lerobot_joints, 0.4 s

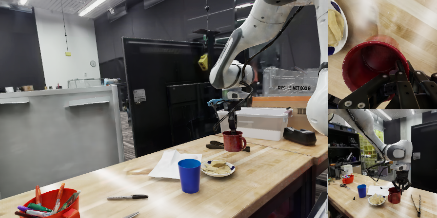R joints -16 8 -16 -126 4 129 121, 443 -271 115, -7 8 -99, 40 -91 -11, 8. Camera -33 546 373, 76 -64 -13, -65 -76 -7
{"j1.pos": -16.5, "j2.pos": 7.8, "j3.pos": -15.9, "j4.pos": -126.1, "j5.pos": 3.7, "j6.pos": 128.8, "j7.pos": 121.1, "grip.pos": 9}

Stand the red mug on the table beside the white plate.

{"j1.pos": -18.1, "j2.pos": 8.6, "j3.pos": -16.5, "j4.pos": -130.2, "j5.pos": 7.9, "j6.pos": 133.8, "j7.pos": 119.3, "grip.pos": 0}
